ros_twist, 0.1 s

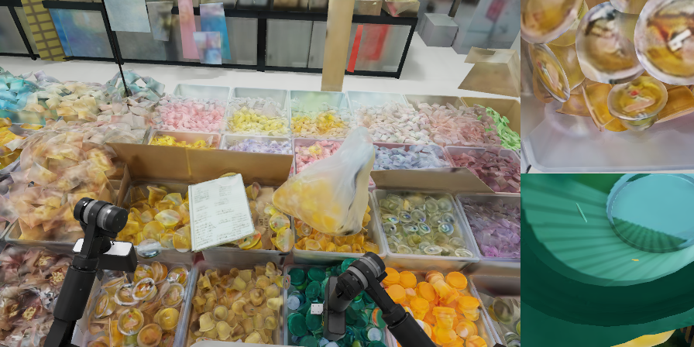R 443 -175 19, 18 0 -98, 98 -9 18, 53. L 483 430 114, 0 1 -100, -3 -100 -1, 80. Camera -20 24 1006, 73 2 -68, 5 -100 3

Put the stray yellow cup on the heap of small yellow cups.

right_twist: {linear: {x: 0.000, y: 0.000, z: 0.000}, angular: {x: 0.00, y: 0.00, z: 0.00}}
right_gripper: {position: 0.047}
left_twist: {linear: {x: 0.000, y: 0.000, z: 0.000}, angular: {x: 0.00, y: 0.00, z: 0.00}}
left_gripper: {position: 0.080}
